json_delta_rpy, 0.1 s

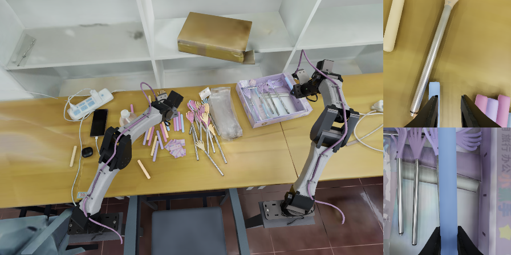R 530 -552 117, 47 15 -87, 23 -97 -4, 11. L 509 96 44, 55 12 -83, 27 -96 4, 20. Camera -85 -15 974, 47 -1 -88, -7 -100 -2

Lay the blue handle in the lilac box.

{"right": {"position": {"x": -1.1, "y": 1.2, "z": -0.3}, "rotation": {"roll": 0.2, "pitch": 0.1, "yaw": 0.0}, "grip": 0.00}}
